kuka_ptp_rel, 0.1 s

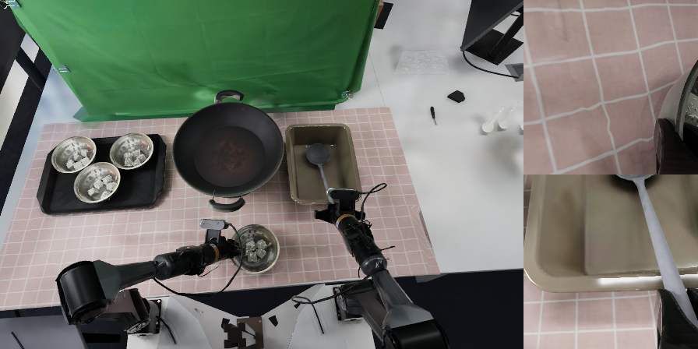R joints 7 58 -22 -11 17 22, 259 -278 109, 67 2 -74, -6 -99 -8, 15. L joints -62 84 -31 44 10 -93, 176 33 46, 37 -43 -83, -23 -90 36, 8. Camera -94 -42 1026, 46 -2 -89, -6 -100 -1

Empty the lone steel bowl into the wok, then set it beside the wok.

R: PTP_REL {A1 -0.04, A2 -1.63, A3 -3.30, A4 1.28, A5 4.81, A6 -1.32}
R: GRIP(0.0)
L: PTP_REL {A1 0.01, A2 -0.26, A3 -0.13, A4 -1.25, A5 0.34, A6 1.29}
L: GRIP(0.0)
